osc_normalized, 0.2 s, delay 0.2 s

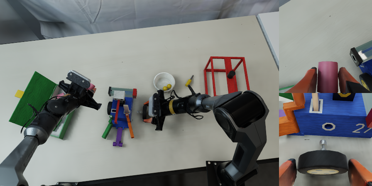R 270 -35 33, 16 74 -65, 98 -20 2, 57. L 355 168 148, 63 -33 -70, -59 -79 -17, 23. Camera 9 -5 867, 39 -1 -92, -12 -99 -4

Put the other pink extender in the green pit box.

[0.000, -0.002, -0.003, -0.005, -0.003, -0.001, 0.67, -0.102, 0.285, -0.118, 0.015, 0.057, 0.332, 0.99]
